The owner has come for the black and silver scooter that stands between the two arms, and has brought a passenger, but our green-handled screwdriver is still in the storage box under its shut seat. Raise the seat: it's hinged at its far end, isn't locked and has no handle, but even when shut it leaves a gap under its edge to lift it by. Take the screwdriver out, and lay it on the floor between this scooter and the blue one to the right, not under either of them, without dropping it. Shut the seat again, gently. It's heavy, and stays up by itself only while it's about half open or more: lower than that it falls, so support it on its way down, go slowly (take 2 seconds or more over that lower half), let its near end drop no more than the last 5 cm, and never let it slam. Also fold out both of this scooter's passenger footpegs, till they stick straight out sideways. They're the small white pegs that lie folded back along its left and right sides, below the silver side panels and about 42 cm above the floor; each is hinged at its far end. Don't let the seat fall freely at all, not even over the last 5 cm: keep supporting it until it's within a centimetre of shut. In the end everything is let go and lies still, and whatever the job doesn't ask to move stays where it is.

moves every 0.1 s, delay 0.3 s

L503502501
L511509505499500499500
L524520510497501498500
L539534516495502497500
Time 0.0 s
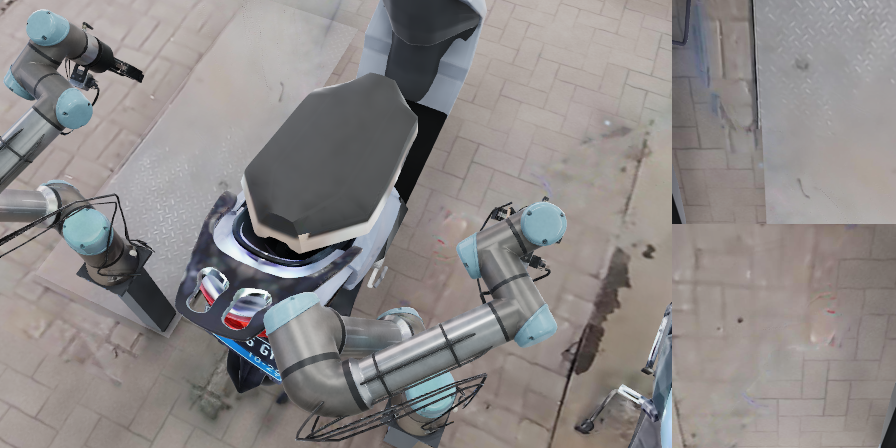C562 R611783398520587546409499541088 L366784511521589541409502542088

L554549520492503495500
L568565523490503494500
L578581523488504493500
L584597520486504492500
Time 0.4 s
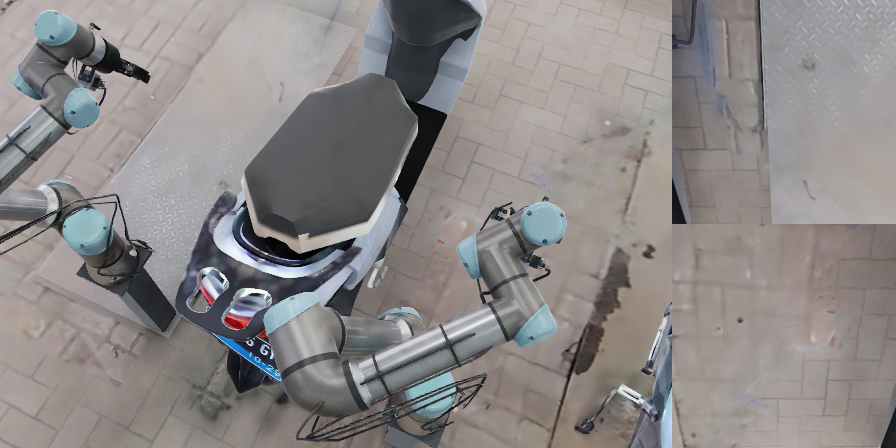C562 R611783398520587546409499541088 L371788514523589539410504543088

L565579514489503494500
L565589509488503493500
L565599502487504493500
L567615495484504492500
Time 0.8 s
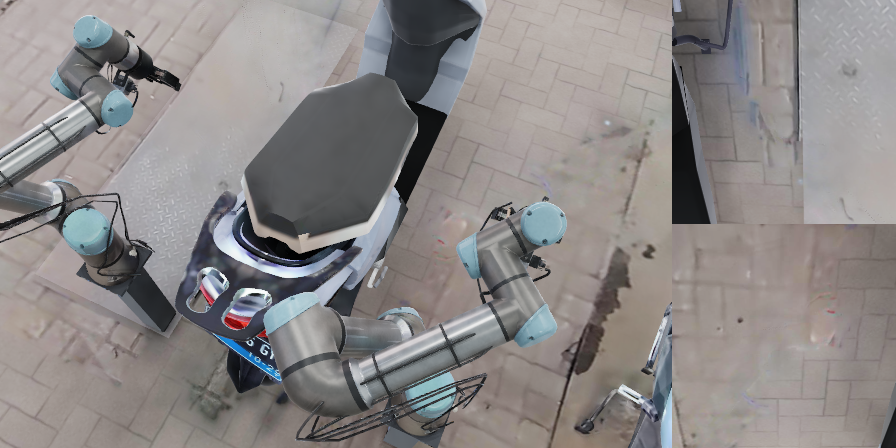C562 R611783398520587546409499541088 L391808521530591529412514545088

L552594493487503494500
L548602485486503493500
L543607476485504493500
L539617466483504492500
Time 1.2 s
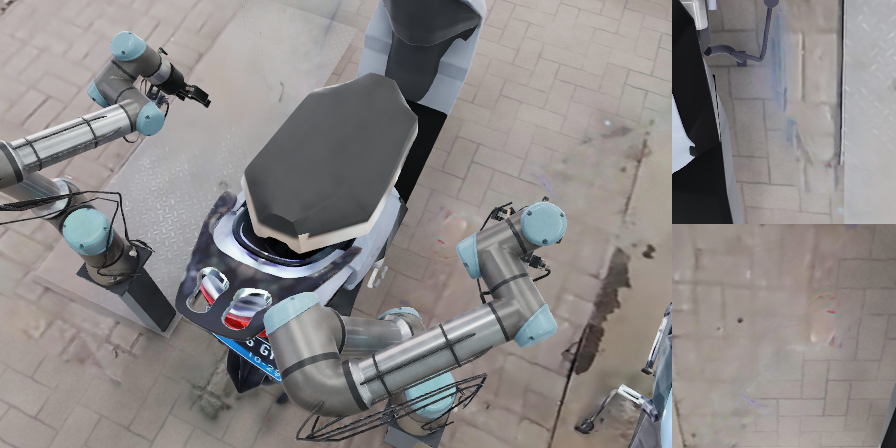C562 R611783398520587546409499541088 L404828522535591520414523546088

L529593470486503494500
L522594462485503494500
L515591455484503494500
L509593446483503493500
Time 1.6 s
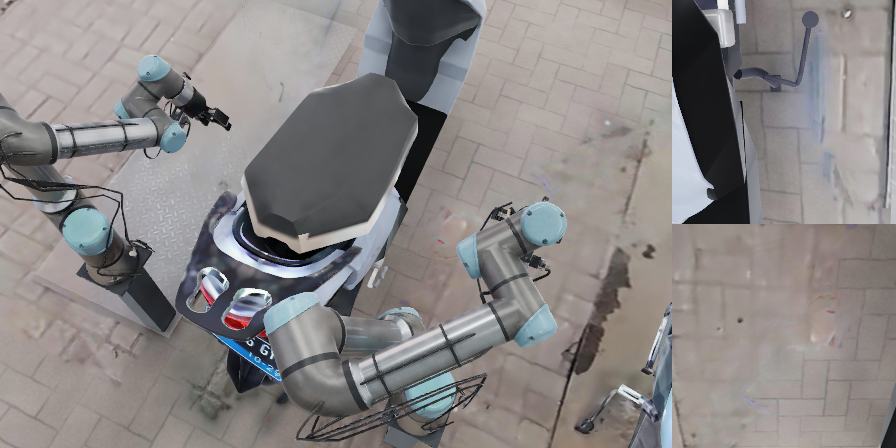C562 R611783398520587546409499541088 L415854518542591508417534545088

L503591440483503493500
L497583436483503494500
L491572437484503494500
L488559441485503495500
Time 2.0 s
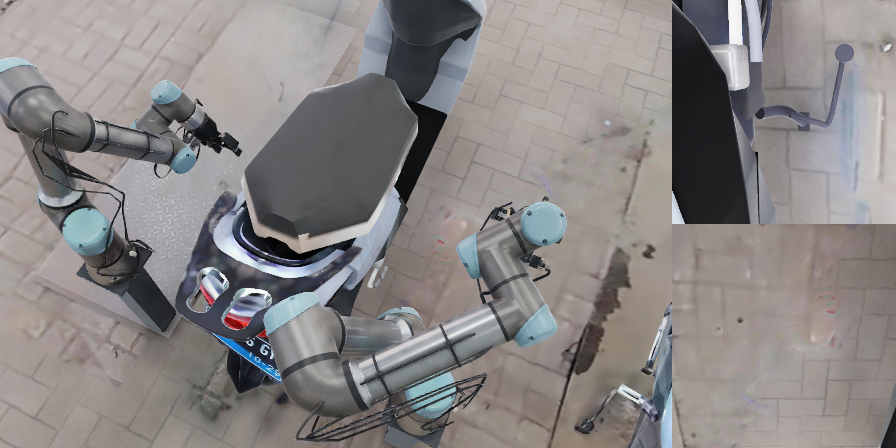C562 R611783398520587546409499541088 L421879507548588493421546541088

L487546448487502496500
L488534457490502497500
L490523468493501498500
L493514479495501499500
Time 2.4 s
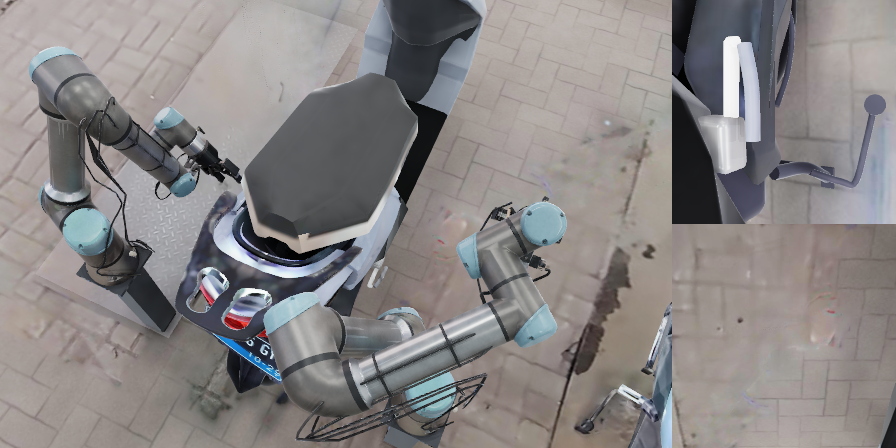C562 R611783398520587546409499541088 L419896492552583481425555536088

L496508488
L498504494
L499502497
L500501498
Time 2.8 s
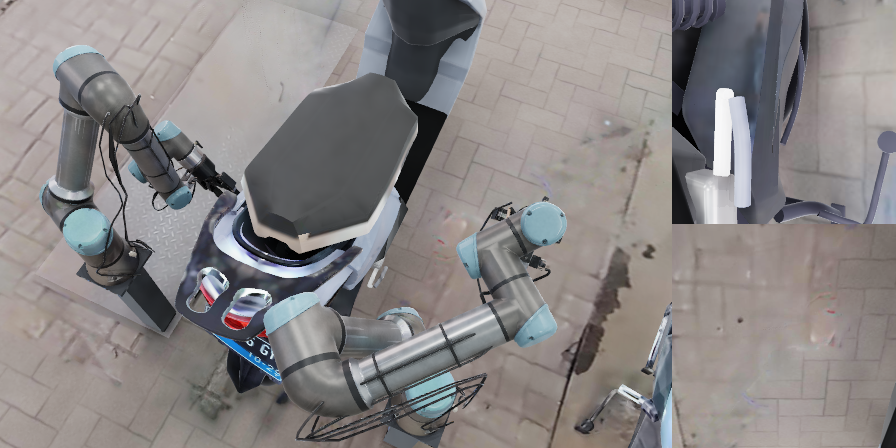C562 R611783398520587546409499541088 L418901485553581476426558534088

L500501499
R502505503500500501500
R508519512500499504500
R515542525500497508500
R520572540500496514500
R519603554500494519500
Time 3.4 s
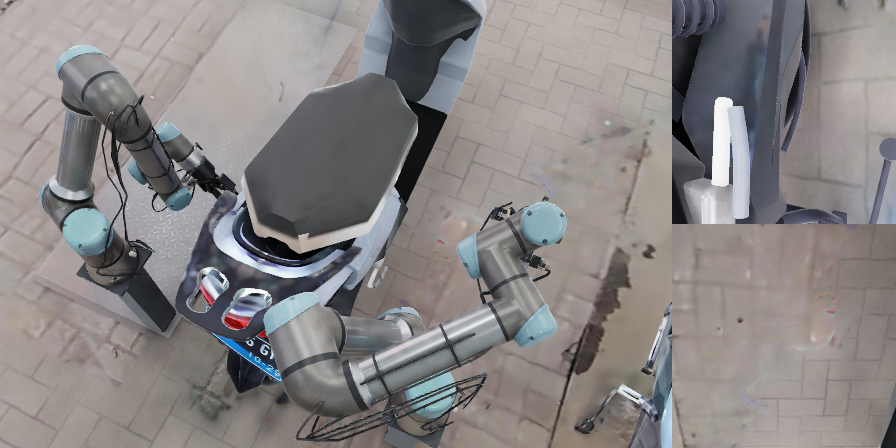C562 R611784398520587546409499541088 L417902484553581475426559534088

R514589546500495516500
R504612552499494520500
R487634555498494523500
R485611544498495519500
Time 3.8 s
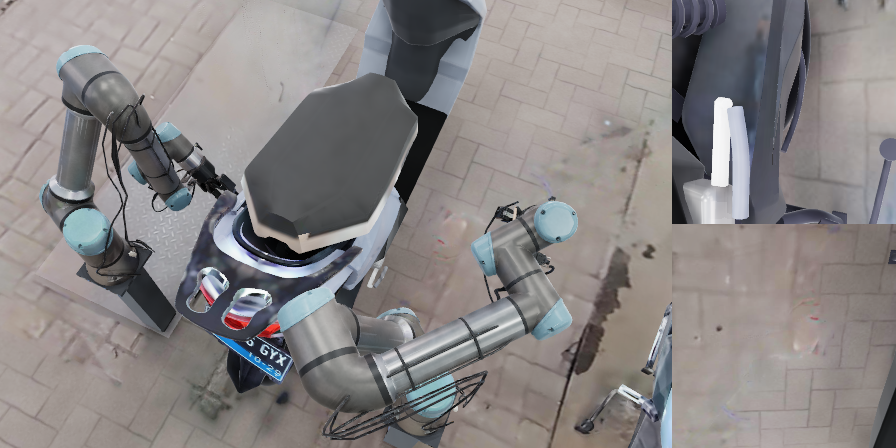C562 R615798406510588546408490539088 L417902484553581475426559534088

R466633545497494523500
R469600531497496517500
R449621530496495521500
R458591521496496516500
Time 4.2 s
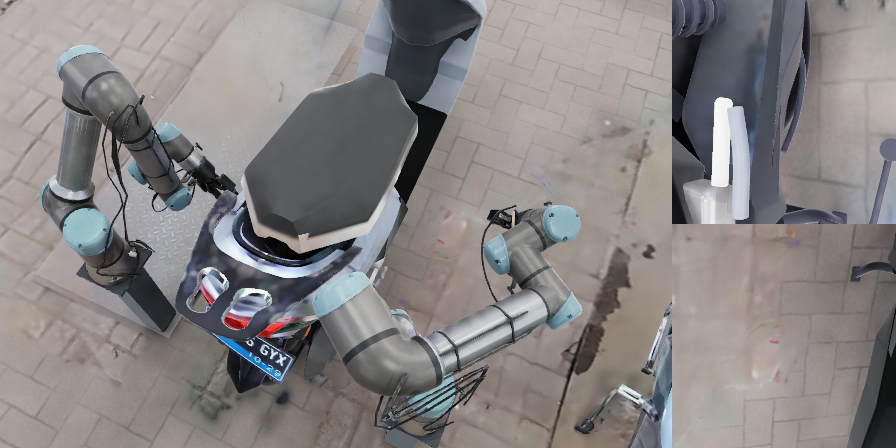C562 R615826419493589544409476534088 L417902484553581475426559534088

R436611517495495519500
R416623509493495522500
R427601505494496518500
R412605496492496519500
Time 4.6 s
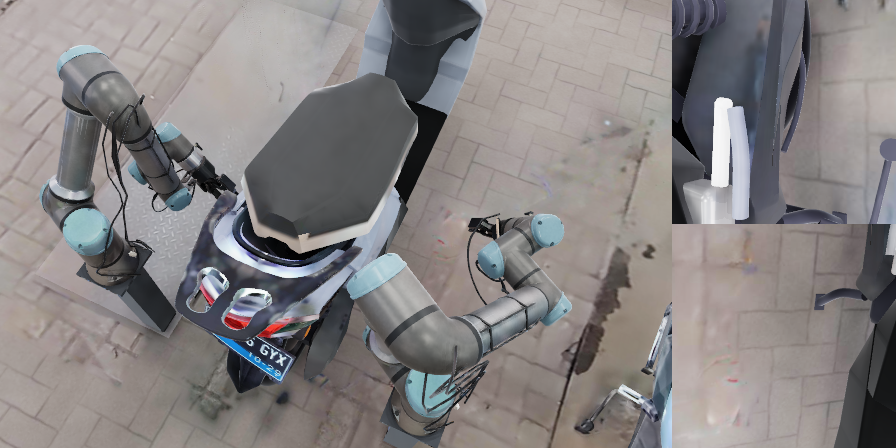C562 R605852426477588541413463532088 L417902484553581475426559534088

R405598486491496519500
R423575486493497515500
R421569480493497515500
R429556478493497513500
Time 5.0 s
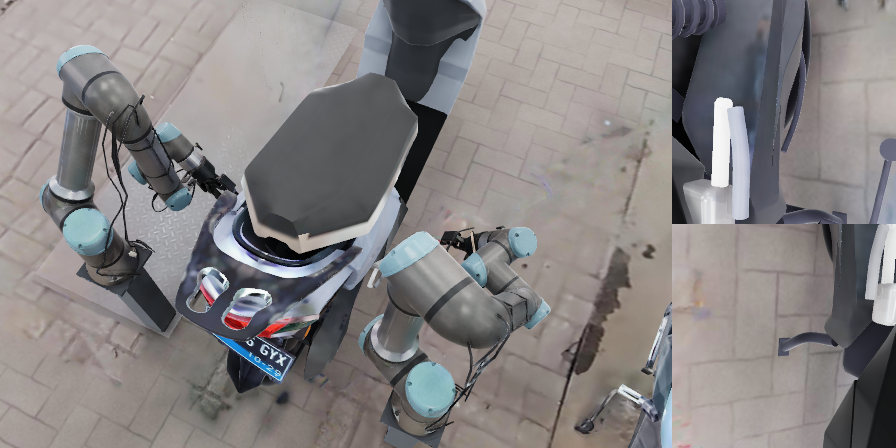C562 R584881426460586533419450532088 L417902484553581475426559534088

R442544480494498510500
R459530485496498507500
R475518491497499504500
R486509495
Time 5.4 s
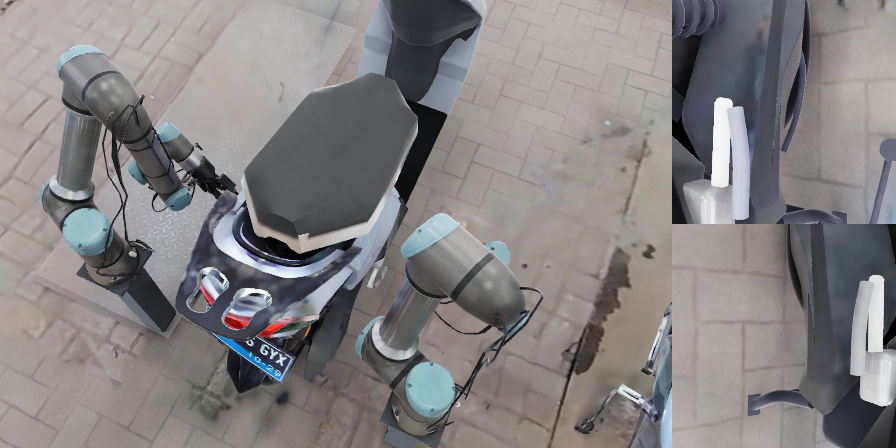C562 R568896422451583528424444533088 L417902484553581475426559534088

R493504498
R496502499
R498501499
hold
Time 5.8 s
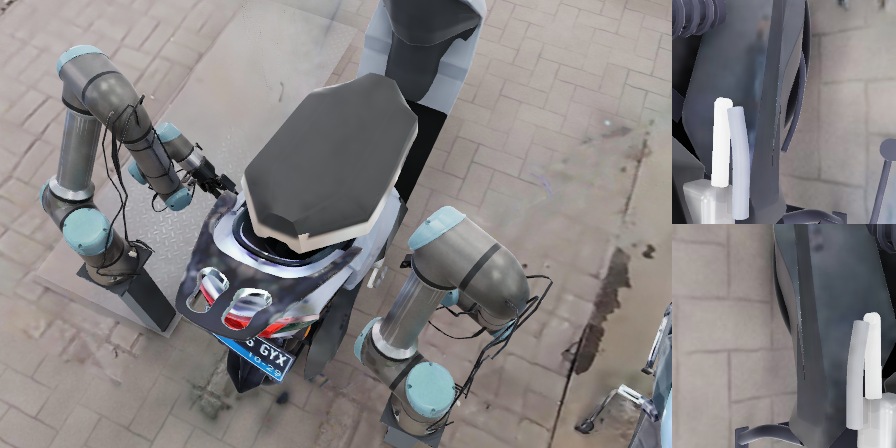C562 R561902419447581524426442534088 L417902484553581475426559534088

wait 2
R494503498 L502503495
R489505497 L503505490
R484508496 L505508485
R481509495 L506510482
R480510494 L507511480
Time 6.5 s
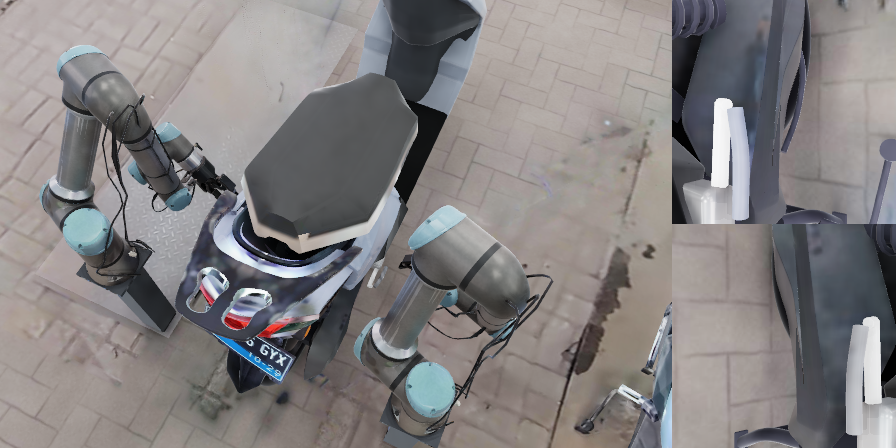C562 R560902418447581524426442534088 L418902484553581475426559534088

R479511494 L507511480
R479511494 L507511479
R479511494 L507511479
R478511494 L507511479
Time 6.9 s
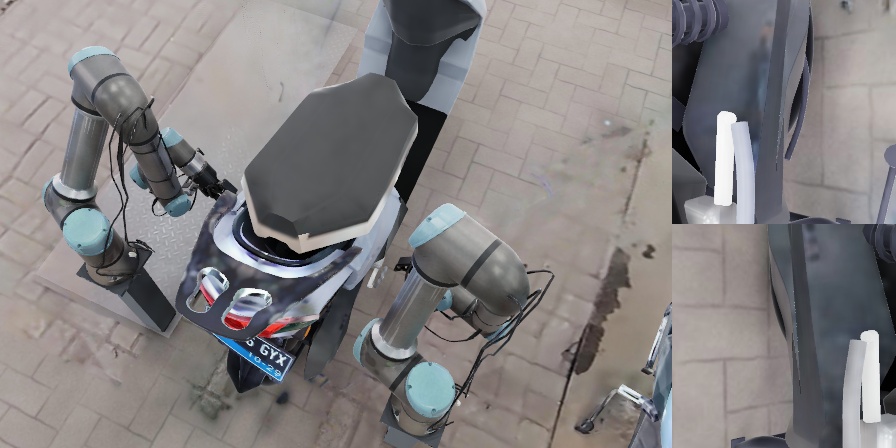C562 R556904417447581524426442534088 L419904480553581475426559534088

R478511494 L507512479
R478511494 L507512479
R478511494 L507512479
R478511494 L507512479
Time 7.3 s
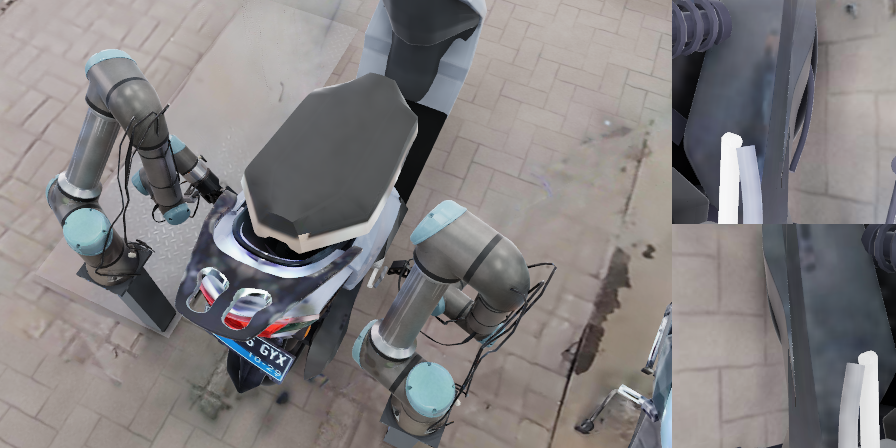C562 R550907415447581524426442534088 L421907474553581475426559534088

R478511494 L507512479
R479511494501501500500 L507512479
R479511494 L507512479
R479512495 L508513481500501500500
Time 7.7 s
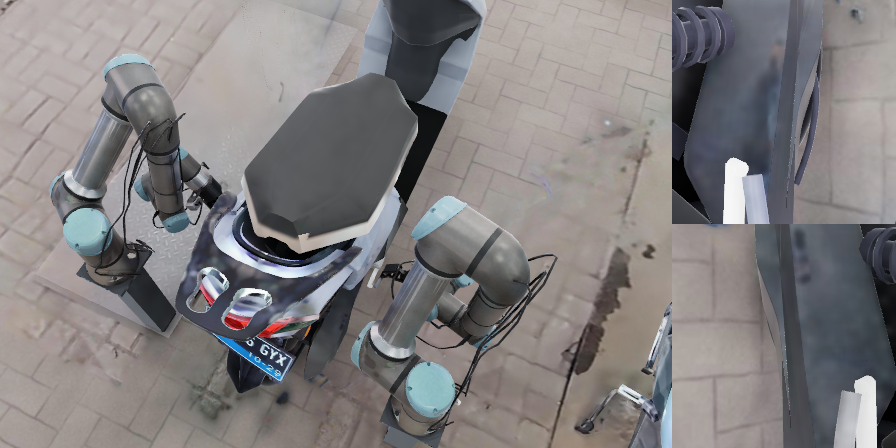C562 R546909414447581524426442534088 L423909470553581475426559534088

R479513496 L509515482
R479514497 L510516484
R480514497 L511517485
R481515499 L512518488
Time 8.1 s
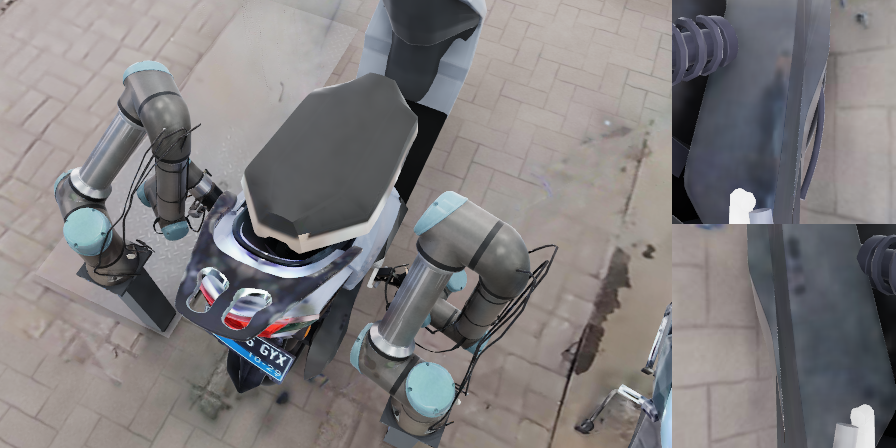C562 R541912412447581525426441534088 L425912465553581475426559534088

R483517502 L512519490
R484518503 L511519492
R485519505 L511520493
R492516503 L503515498
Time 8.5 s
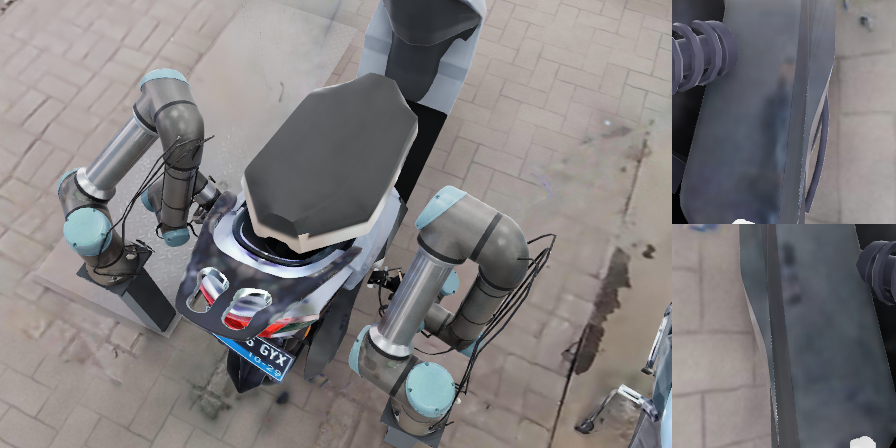C562 R536916411447581525427441534088 L427916462553581475427559534088

R498514501 L495511502
R503511498 L488507506
R507510496 L483504509
R513507495 L481502511
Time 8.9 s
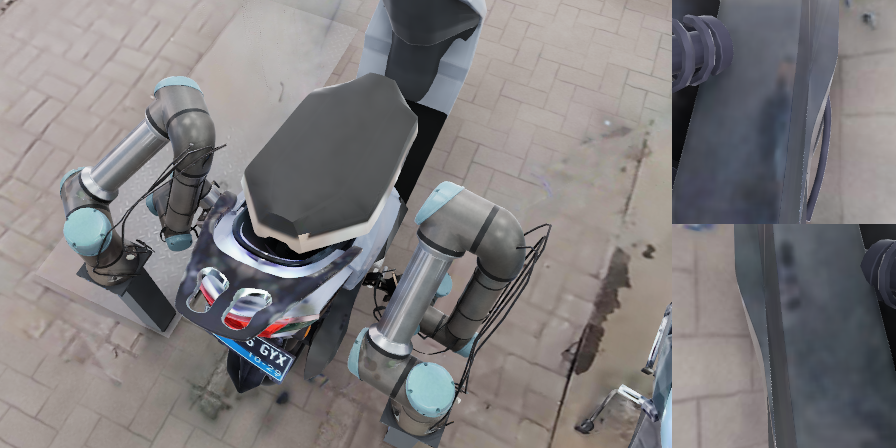C562 R533920412447581525427441534088 L430920460553581475427559534088

R517505494 L480502513
R520503492 L480501515
R521502491 L480501515
R523501493 L482501517
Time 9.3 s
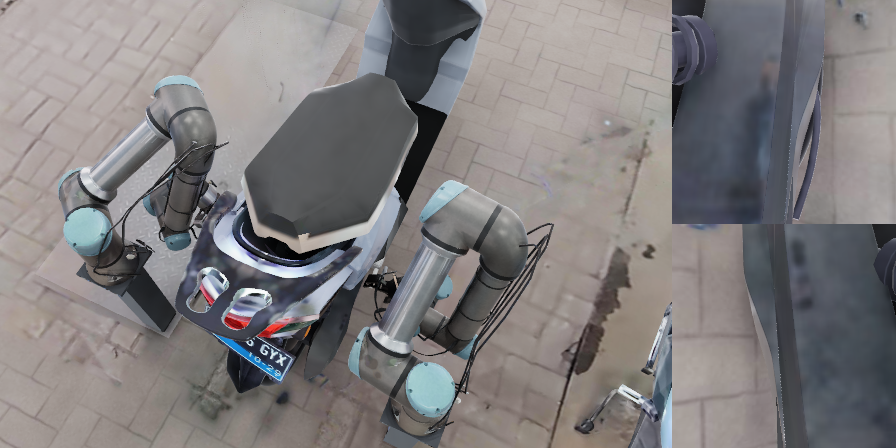C562 R534922411447581525427441534088 L426921462553581475427559534088

R524500495 L485500519
R525500497 L486500520
R525499499 L488500521
R525499502 L491500522
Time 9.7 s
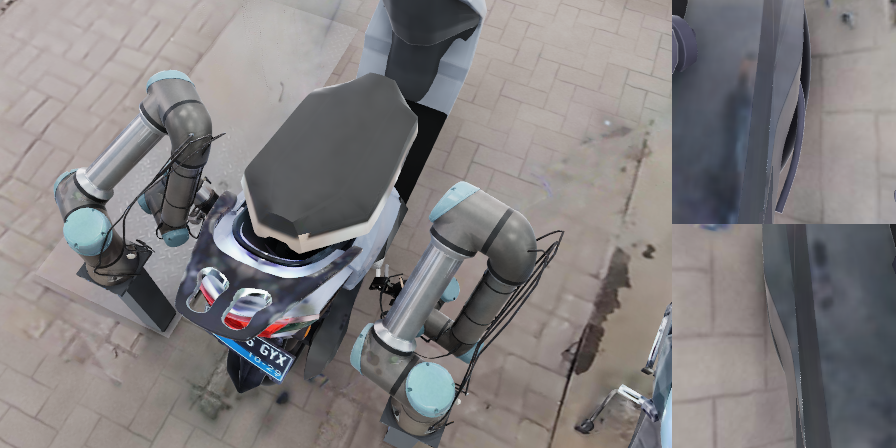C562 R539923410447581525427441534088 L422922466553581475427559534088

R525499505 L493500523
R525500507 L495499524
R525500508 L497499525
R524500511 L498499521
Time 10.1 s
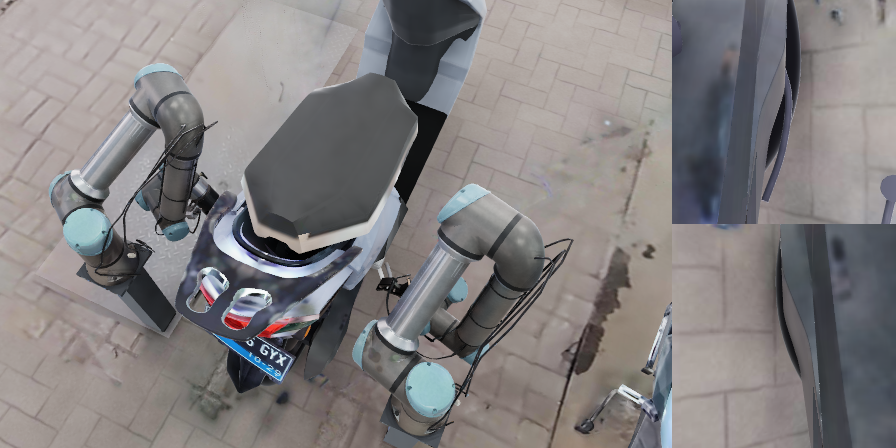C562 R545923409447581525427441534088 L418922470553581475426558534088

R523500512 L500499517
R518500511 L501500513
R514499510 L502500510
R510499508 L502500508
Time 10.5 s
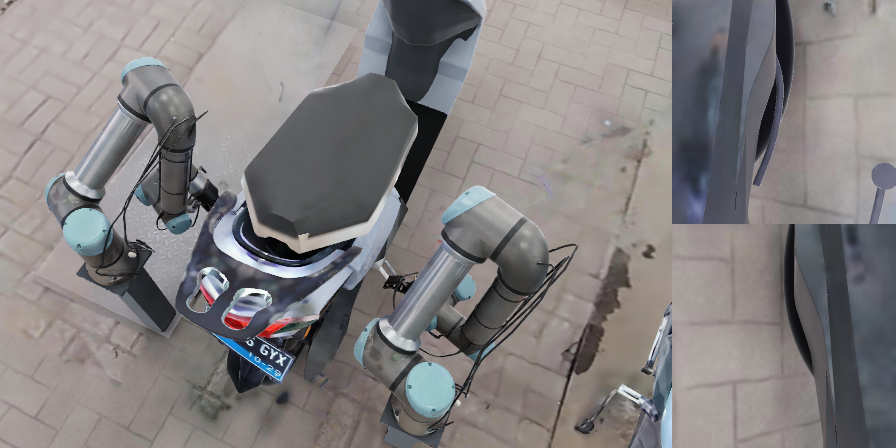C562 R550923411447581525427441534088 L417922476553581475426558534088

R508499507 L502499507
R507499507 L502499506
R506500506 L502499505
R505500505 L502499504
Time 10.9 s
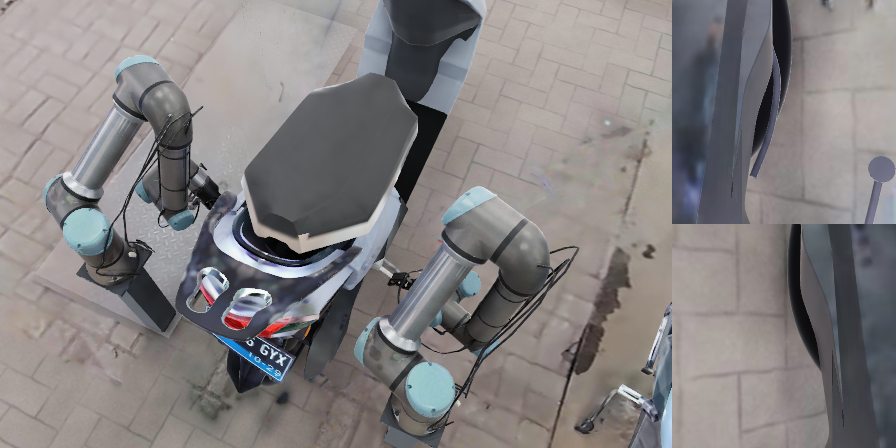C562 R553923413447581525427441534088 L417922478553581475426558534088

R503500504 L502500503
R503495499 L498495502
R504490495 L495490501
R505485491 L491485500
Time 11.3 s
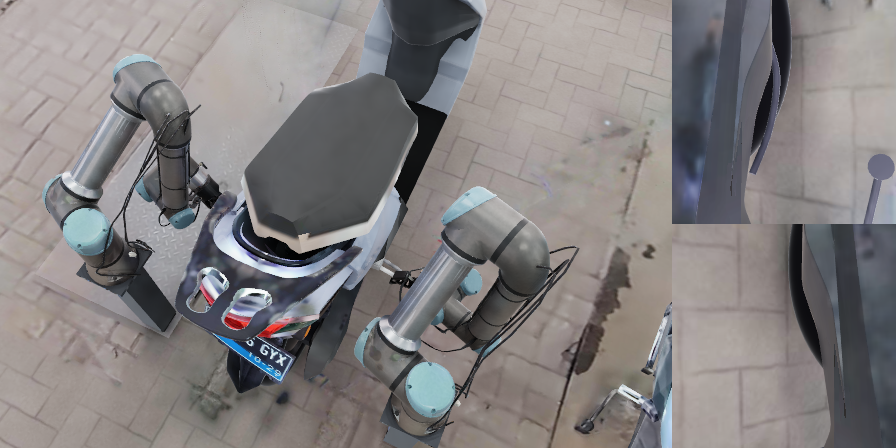C562 R554923415447581525427441534088 L417922479553581474426559534088

R506483489 L489482499
R507480490 L488480500
R507479493 L490479501
R508477495 L491478503
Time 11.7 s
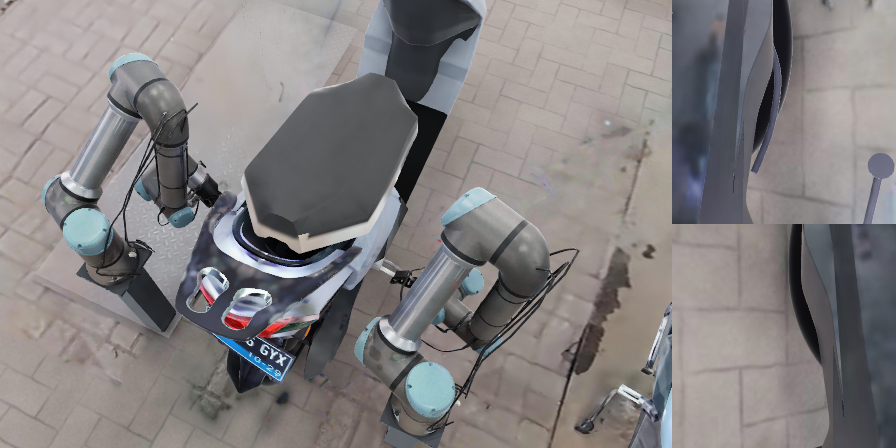C562 R555921414447581525427441534088 L416919479553581475427559534088

R508477496 L493478504
R510478500 L495478507
R511479504 L497480511
R512480507 L499481514
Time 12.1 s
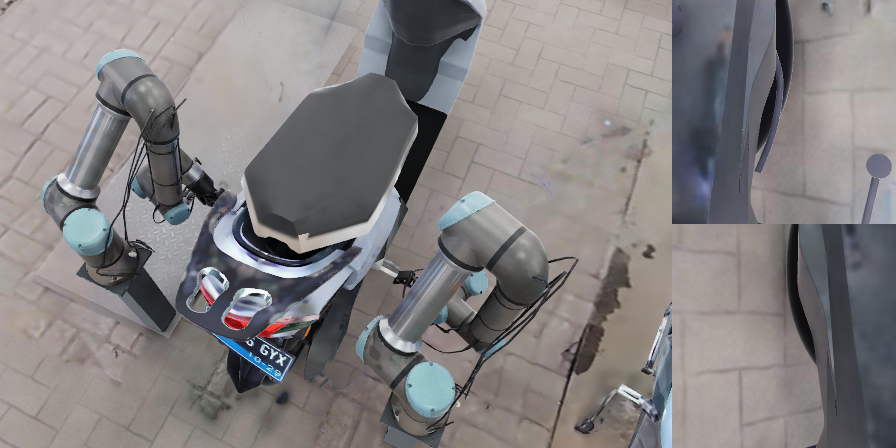C562 R557916412447581525427441534088 L414915480553581475427559534088

R513481509 L500482515
R514482511 L502483517
R514483512 L503484519
R515484514 L504484520
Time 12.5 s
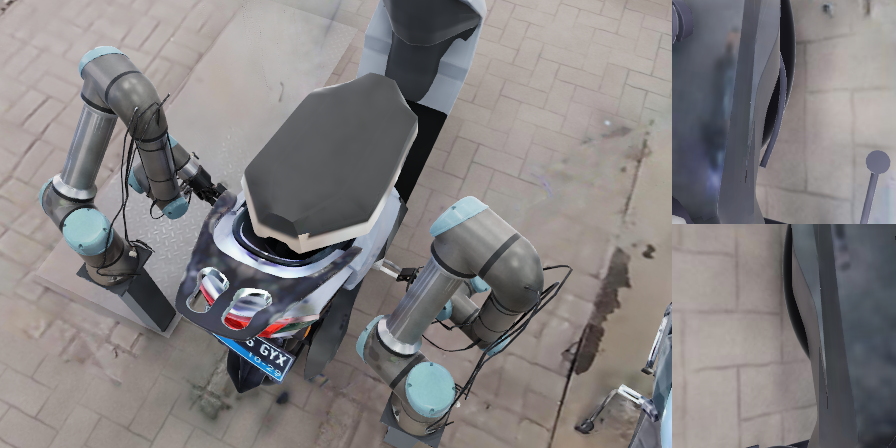C562 R559911413447581525427441534088 L413910482553581475426558534088

R515484514 L504485520
R513486513 L504487517
R511489511 L503490514
R508491509 L503492511
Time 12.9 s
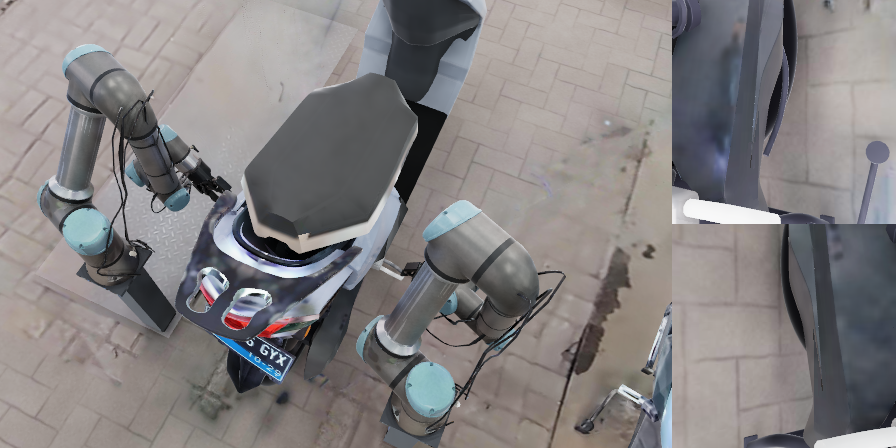C562 R562907415447581525427441534088 L413906486553581475426558534088

R507493507 L502494509
R506494506 L502495507
R505494505 L502495506
R504495505 L502496506
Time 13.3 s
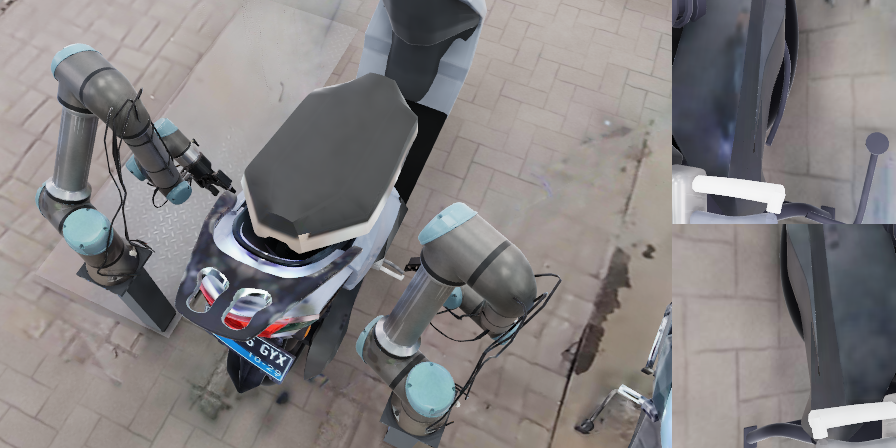C562 R565905418447581525427441534088 L413904489553581475426558534088

R504495505 L502496505
R504496504 L501497505
R503496504 L501497504
R503496504 L501497504
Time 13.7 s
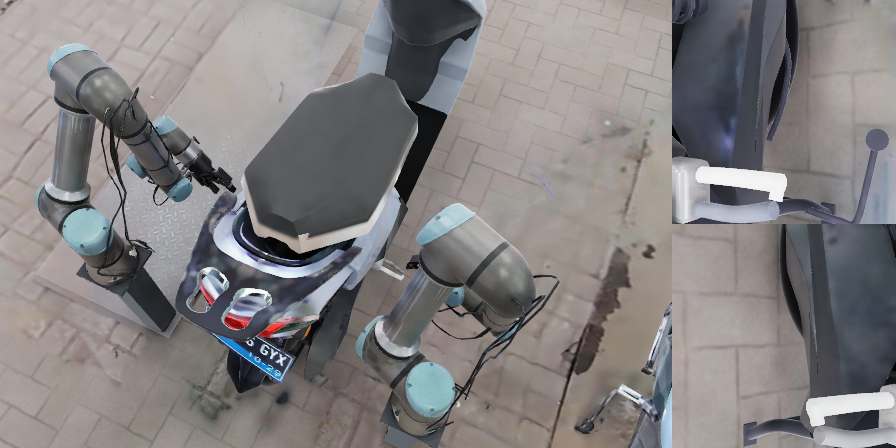C562 R566903419447581525427441534088 L414903491553581475426558534088

R503496504 L501497504
R503496504 L501497504
R503496504 L501497504
R503497503 L501497504
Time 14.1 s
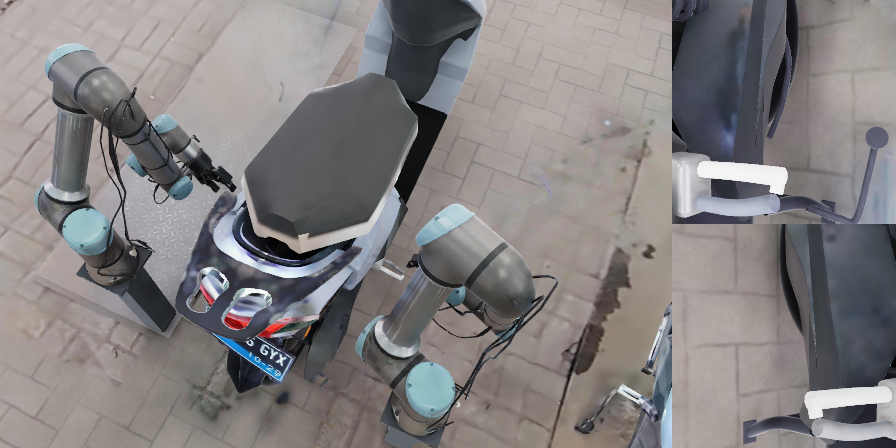C562 R566903420447581525427441534088 L414902492553581475426558534088

R503497503 L501498504
R503497503 L502498503
R503497503 L502498503
R503497503 L501498503
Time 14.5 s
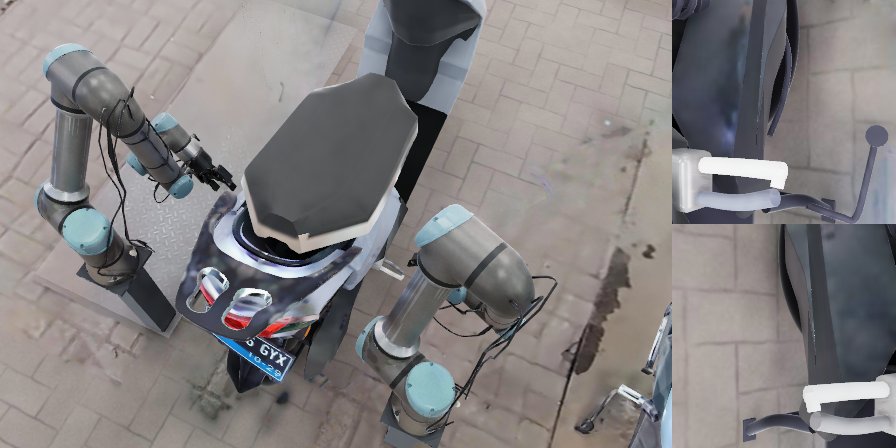C562 R567902420447581525427441534088 L414902493553581475426558534088

R502497503 L501498502
R502498502 L501498502
R501498502 L501499501
R501498501
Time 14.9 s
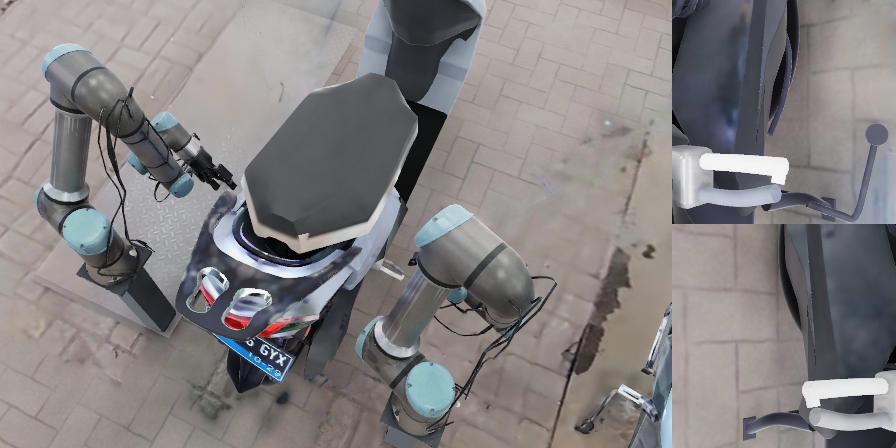C562 R567902421447581525427441534088 L414901493553581475426558534088

R501499501
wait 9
L501498501500499500500
L506494502501498499500
L513487503502495498500
L522477505503492496500
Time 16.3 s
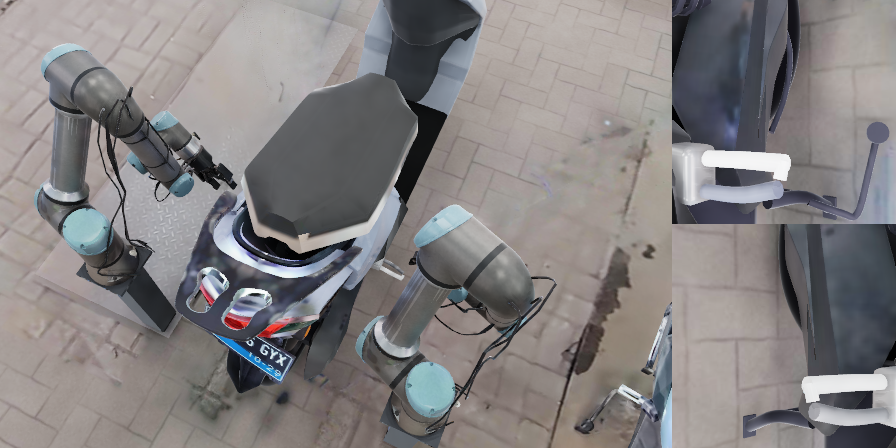C562 R568901421447581525427441534088 L414901494553581475427559534088

L531467505504489494500
L539456505505486491500
L546444504504483488500
L552433501503480485500
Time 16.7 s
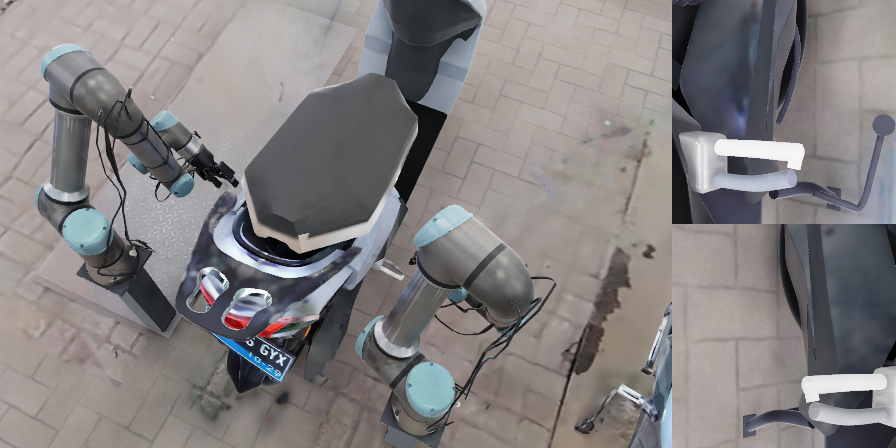C562 R568901421447581525427441534088 L417898494555580478426559533088

L555422497501479482500
L556412492498478478500
L555404486495478475500
L551397480492479472500
